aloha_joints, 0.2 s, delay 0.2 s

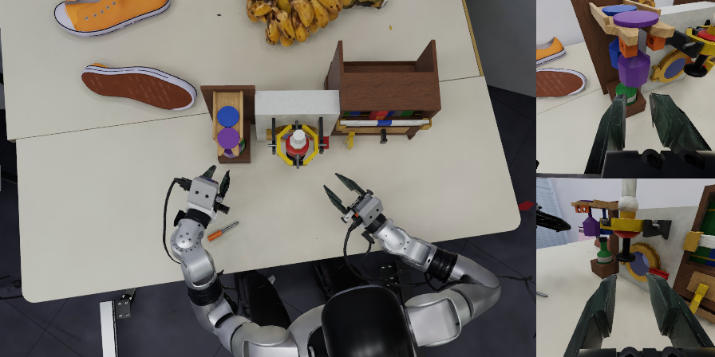R joints -14 -54 43 -26 36 -13 -17, 293 -59 125, 83 55 4, 55 -83 4, 32. L joints -29 32 20 -22 -9 62 -50, 362 171 159, 79 -51 -33, -55 -83 -2, 26. Camera 140 118 1106, 19 -4 -98, -21 -98 0
[-0.514, 0.567, 0.351, -0.382, -0.156, 1.080, -0.875, 0.32, -0.241, -0.935, 0.750, -0.459, 0.637, -0.232, -0.300, 0.39]

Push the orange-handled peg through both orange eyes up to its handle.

[-0.443, 0.746, 0.276, -0.389, -0.163, 1.086, -1.017, 0.31, -0.286, -0.557, 0.894, -0.111, 0.405, -0.339, -0.340, 0.38]
